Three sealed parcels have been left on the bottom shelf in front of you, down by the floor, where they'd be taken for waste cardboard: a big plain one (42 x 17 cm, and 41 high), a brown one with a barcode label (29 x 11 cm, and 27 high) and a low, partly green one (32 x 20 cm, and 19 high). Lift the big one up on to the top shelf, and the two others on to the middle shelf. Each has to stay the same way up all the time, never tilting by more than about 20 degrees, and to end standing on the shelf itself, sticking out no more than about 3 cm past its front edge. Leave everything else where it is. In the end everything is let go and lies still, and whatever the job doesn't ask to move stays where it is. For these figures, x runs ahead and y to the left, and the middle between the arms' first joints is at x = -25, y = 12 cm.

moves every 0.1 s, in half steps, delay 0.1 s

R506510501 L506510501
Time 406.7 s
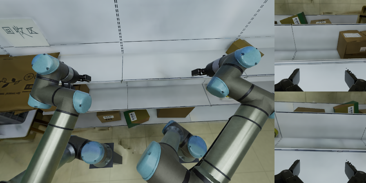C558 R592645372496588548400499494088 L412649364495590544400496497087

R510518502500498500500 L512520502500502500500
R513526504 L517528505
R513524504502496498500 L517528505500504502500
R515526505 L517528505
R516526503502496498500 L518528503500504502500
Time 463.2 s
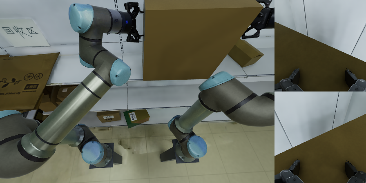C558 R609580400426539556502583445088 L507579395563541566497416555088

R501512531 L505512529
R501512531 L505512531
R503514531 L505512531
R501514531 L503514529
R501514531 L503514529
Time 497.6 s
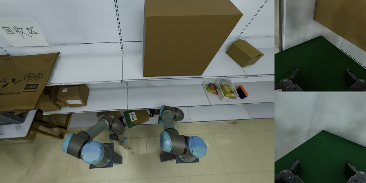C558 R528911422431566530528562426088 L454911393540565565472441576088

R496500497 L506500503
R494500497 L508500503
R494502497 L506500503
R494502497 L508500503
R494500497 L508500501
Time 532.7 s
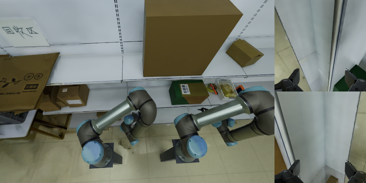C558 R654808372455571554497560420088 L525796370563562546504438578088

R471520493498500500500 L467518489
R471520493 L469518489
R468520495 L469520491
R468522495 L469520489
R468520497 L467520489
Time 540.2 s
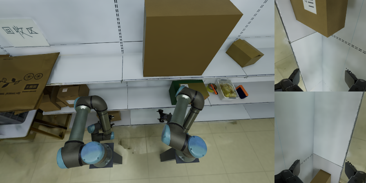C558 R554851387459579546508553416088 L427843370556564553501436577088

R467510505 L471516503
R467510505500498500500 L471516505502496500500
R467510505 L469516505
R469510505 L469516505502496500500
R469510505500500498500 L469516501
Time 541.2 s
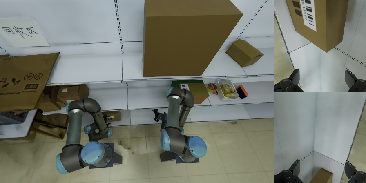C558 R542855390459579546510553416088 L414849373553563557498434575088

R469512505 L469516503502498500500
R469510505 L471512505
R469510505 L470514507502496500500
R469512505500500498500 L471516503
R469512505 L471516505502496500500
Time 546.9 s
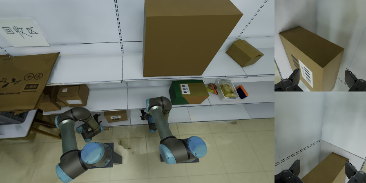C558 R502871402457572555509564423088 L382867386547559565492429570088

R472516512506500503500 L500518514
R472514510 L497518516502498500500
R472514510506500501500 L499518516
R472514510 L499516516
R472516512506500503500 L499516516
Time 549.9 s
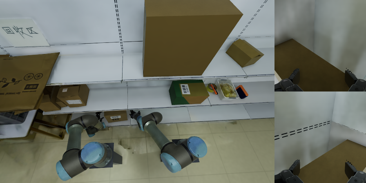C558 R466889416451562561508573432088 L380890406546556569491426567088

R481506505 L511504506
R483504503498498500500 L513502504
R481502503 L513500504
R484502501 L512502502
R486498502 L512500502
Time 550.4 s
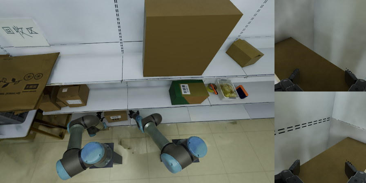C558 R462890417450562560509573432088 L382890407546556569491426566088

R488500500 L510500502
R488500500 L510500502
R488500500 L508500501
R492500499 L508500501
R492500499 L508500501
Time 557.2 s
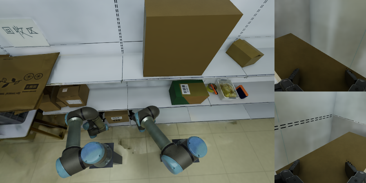C558 R465872404451563561507572431088 L394872397547557567493426567088

R511478480501500504500 L523480486
R512480478 L521482481
R512482478 L521484483500504500500
R512482478 L523484482
R511480480 L523482484
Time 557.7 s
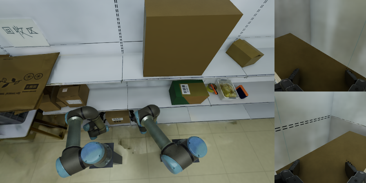C558 R469869399451562561506573432088 L398868393549556567494426567088

R513480480 L523482484
R513480480 L523482484500504498500
R515480482 L525484486
R515480482502500502500 L525482484
R517480485 L527482486
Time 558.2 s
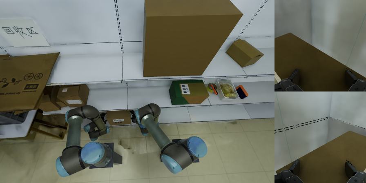C558 R474866394451561562506573432088 L403865388550556566494426567088

R517480485499498504500 L527482486
R518480487 L528482488
R518480487 L528482488
R520480489 L530480489
R522480491502496502500 L530482491
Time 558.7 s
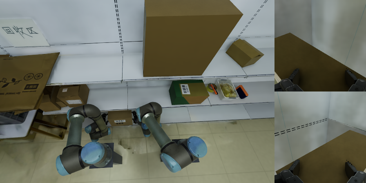C558 R479863390450561561505572431088 L408862385550556566494426567088

R521478493 L532480491
R521478495 L532482493
R523478496502498502500 L532480493
R523480498501496504500 L531482495
R523480498501494504500 L533482495
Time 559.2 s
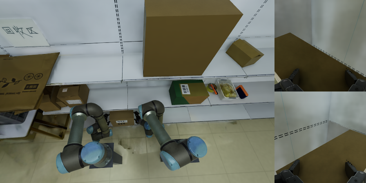C558 R485859389448560560505573432088 L415859383550556566494426567088

R522480500 L533482497
R524480502 L533482497
R524480504500496502500 L533480499500500498500
R523480506500494502500 L533482499
R523480508500494502500 L532482501
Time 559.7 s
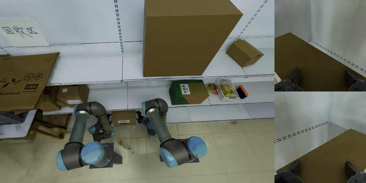C558 R492856389445560558507572431088 L422855382550556566494426567088

R525480508502494502500 L532482501500498498500
R525480508 L534482504
R525480510502494502500 L534482504
R525482510 L534484502
R524482512500494502500 L534482504502498500500
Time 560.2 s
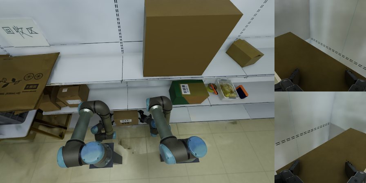C558 R499852390443559557508573432088 L428852382550555567492426567088

R524482512499494504500 L534482506
R524482512499494504500 L534484506
R524484512500494502500 L532486503500498498500
R524484512502494502500 L534484506
R524484512502494502500 L534484506
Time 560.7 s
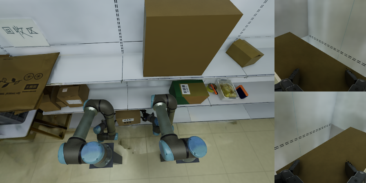C558 R505849393440558554509573432088 L435849383548555569490426566088

R527484510 L534486504500498500500
R527486509500496502500 L536484506
R527484509500494502500 L536484506
R525486506500494502500 L536484504
R527486507 L536486504
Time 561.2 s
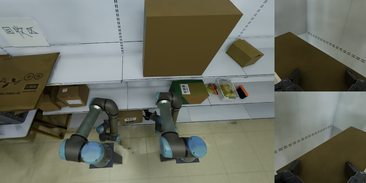C558 R511847394438558552511573432088 L441846384547555569490426566088

R527488507500496502500 L536486502500500498500
R528486505 L536486502
R528486503 L536486502
R528488501502498502500 L536488502
R528490501502496502500 L536488502
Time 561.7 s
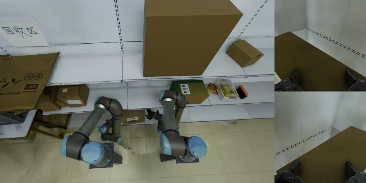C558 R518845395436557551511573432088 L449844383547555569489426566088

R528490501 L536490500
R529490499500496502500 L537490498
R531490499 L537490498
R529492495 L537490496
R530492493500498502500 L537492496
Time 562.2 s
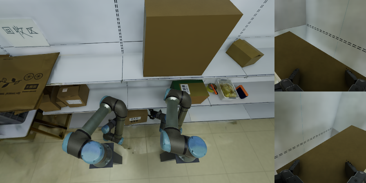C558 R526843395435557550512573433088 L456843383547555569489426566088

R530492493 L537492494
R530492493 L537494494
R528494490500500502500 L537494494
R528494490 L536494494
R528496488 L536494492
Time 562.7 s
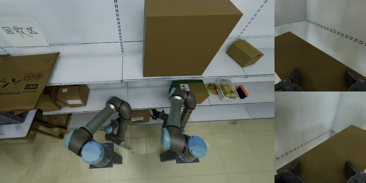C558 R533842393434557550511573432088 L463842382547555569489426566088

R529496486499498504500 L536496492500504498500
R529496486 L536496492
R527496486 L536496492
R528496488 L536496492
R527498486 L534496491500504498500
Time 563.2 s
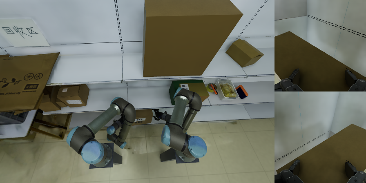C558 R540842390433556549511573432088 L470842380548555568490426566088

R527498484500502502500 L534496491
R527498484 L534498489
R527498482 L534498489502504498500
R525500482 L532500489
R525500482502500502500 L532498491
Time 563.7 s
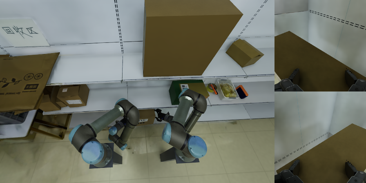C558 R546842387434556550510573432088 L477842377550554568491426566088

R525500484502502502500 L534500489500504500500
R525500482 L534498489
R524500480 L532500489
R526500480500502502500 L532498489500504498500
R524498480 L532498489
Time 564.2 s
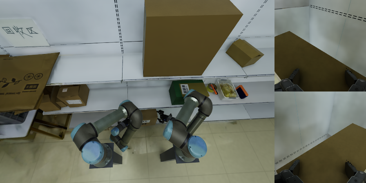C558 R552843383434555551508573432088 L483842375551554566492426567088

R525498482 L535496487
R524498480500500502500 L533496487500504498500
R526498480 L535494487
R526496480499502504500 L534494489
R527494482 L534492489500504500500
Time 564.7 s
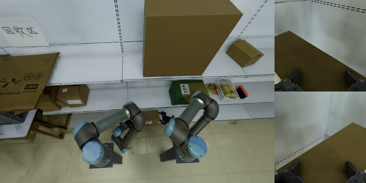C558 R558842379434554552507573432088 L488842372553554565493426567088

R525494482 L532492489
R525492482 L534490489
R525492482 L534490489500504498500
R525488482500502502500 L534486489
R525488482 L534484489
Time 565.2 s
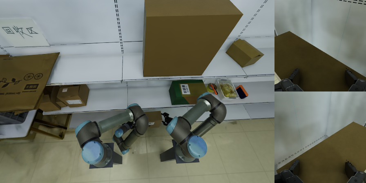C558 R565841375434554553505573432088 L495841370554554564495426567088

R525486484 L535482487
R523486484 L532482489500504498500
R523484484 L532482489
R523484484500502502500 L532480489
R523482484 L532478489
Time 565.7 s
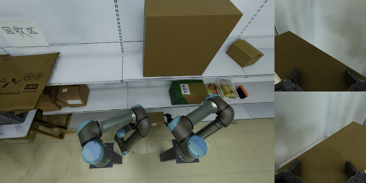C558 R570838372434553553505573432088 L500838367555554563496426567088

R521480485 L530476489
R521478485 L530476489
R520476487 L530474489500502498500
R518476487 L530472491
R516474486 L528472490
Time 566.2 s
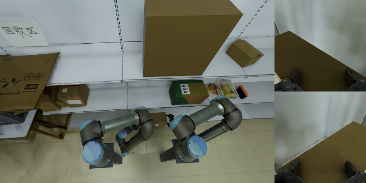C558 R575833368434553553504573432088 L506833365556554563496426567088

R516474486 L526470490
R516472488 L524470490
R514472488 L524468492500502498500
R514472490 L524468492
R512470490 L521466493
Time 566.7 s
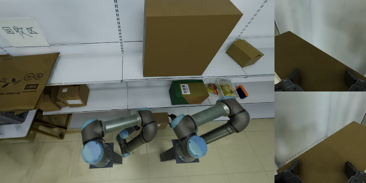C558 R579828366434553554504573432088 L509828363556554562497426567088

R511470492 L522464491
R510468491 L519464493
R510468491500500502500 L520464491
R507474493 L517470495
R503484494 L513482496
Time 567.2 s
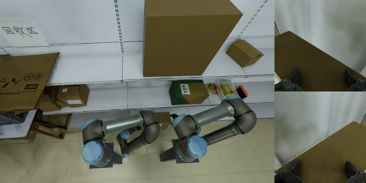C558 R582821365434553554503573432088 L512821361556554562497426567088

R498494498 L508492499
R496498497 L506496499
L506496499
L506496499
L506496499
L506496499
L506496499
L506496499
L506496499
L506496499
L506496499
L506496499
R500488498 L509484497
R503476496500498502500 L513474494
R505466495 L517464493
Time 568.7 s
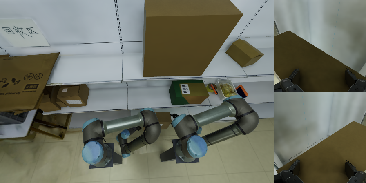C558 R583819364434553553503573432088 L513819361556554562497426567088

R503478494 L515474496
R501478494 L513474496
R501474494 L513472496
R505466495 L515464494
R505466495 L515462494
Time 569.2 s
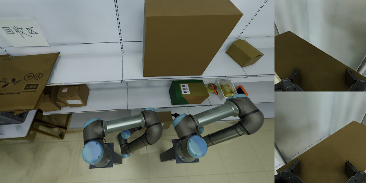C558 R584813363434553553504573432088 L515813360556554563497426567088

R505466495498498502500 L515464492
R503466494 L515462494500500500500
R505466495 L515464494
R503466496 L513464496
R503466494 L513464494
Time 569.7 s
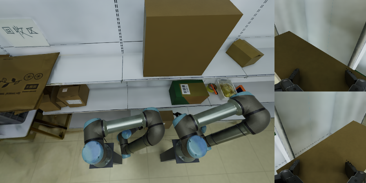C558 R586805363433553552504573432088 L517805359556554563497426567088

R503466496 L513462494
R503466494 L513464494
R503466496500498502500 L513464496500498498500
R503466496 L513464496
R503464496 L513462496
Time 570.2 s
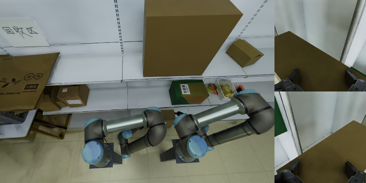C558 R588799362433552552504573432088 L518799358555554563496426567088

R501464496 L511462496
R501466496 L511462496
R500466498 L511464496
R503466496 L511464498
R501464496 L511464498
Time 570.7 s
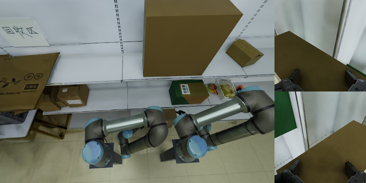C558 R589791362432553552504573432088 L519791358555554563496426567088

R501466496 L511462498
R500466498 L511462498
R500466498 L511462498
R500464498 L509462497
R498464498 L509462497
